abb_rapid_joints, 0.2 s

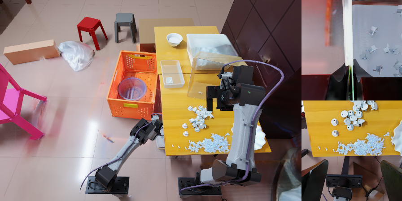R joints -11 85 111 -86 -6 -11, 276 -273 812, 51 0 -86, 2 -100 1, 87. L joints -33 188 110 28 -15 -31, 451 -35 143, 65 -13 -75, 0 -99 17, 4. Camera -114 28 1449, 55 -1 -84, 1 -100 2
T_ROB_R: MoveAbsJ [-11.3,84.6,110.8,-86.2,-5.9,-10.9], vmax, fine, tool0;
T_ROB_R: g_MoveTo 87.0;
T_ROB_L: MoveAbsJ [-33.0,188.1,110.1,27.7,-14.5,-31.3], vmax, fine, tool0;
T_ROB_L: g_MoveTo 4.4;

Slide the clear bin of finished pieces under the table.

T_ROB_L: MoveAbsJ [-35.3,192.2,116.1,24.2,-15.9,-35.4], vmax, fine, tool0;
T_ROB_L: g_MoveTo 0.0;
